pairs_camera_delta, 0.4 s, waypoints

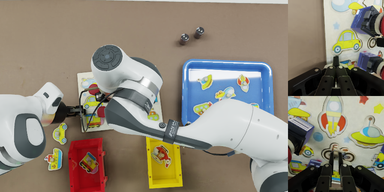R -103 15 848, -7 29 95, 97 -19 13, 12. L -223 59 846, 43 7 90, 89 -16 -42, 0. Camera 867, 1 -14 -99

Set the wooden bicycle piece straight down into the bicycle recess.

R: position x=-2 y=+0 z=+4 rotation rx=-0.1 ry=-0.3 rz=-0.1 grip=-9 | L: position x=+0 y=+2 z=+14 rotation rx=-0.6 ry=-0.7 rz=+0.3 grip=-1
